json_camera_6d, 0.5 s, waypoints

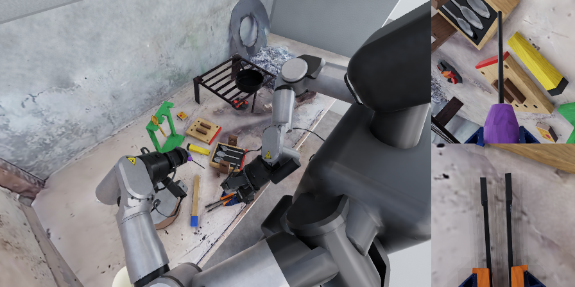R 39 221 741, -59 65 48, -40 -75 52, 27. L -109 46 692, 39 -12 91, -78 47 40, 22. Camera 750, 0 -57 -82
{"right": {"position": [0.039, 0.221, 0.741], "rotation": [-0.701, -0.118, -0.704, -0.401, -0.751, 0.525], "gripper": 0.027}, "left": {"position": [-0.109, 0.046, 0.692], "rotation": [0.479, 0.873, -0.087, -0.785, 0.471, 0.403], "gripper": 0.022}}

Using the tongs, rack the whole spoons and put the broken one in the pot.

{"right": {"position": [0.044, 0.178, 0.684], "rotation": [-0.720, -0.122, -0.683, -0.384, -0.750, 0.539], "gripper": 0.022}, "left": {"position": [-0.109, 0.046, 0.692], "rotation": [0.479, 0.873, -0.087, -0.785, 0.471, 0.401], "gripper": 0.000}}
